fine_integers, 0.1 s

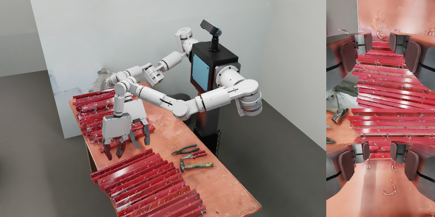R 528 163 99, -8 64 -76, 99 15 3, 57. L 711 187 88, 19 4 -98, -97 -18 -19, 49. Camera 871 1474 1298, -28 -78 -56, -94 34 0
52766,16334,9883,-16527,-19458,-6362,5711,71050,18703,8816,-22918,19089,-1726,4887

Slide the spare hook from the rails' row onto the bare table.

53116,15868,9620,-16571,-19552,-6364,5714,71041,18696,8808,-22903,19120,-1752,4219
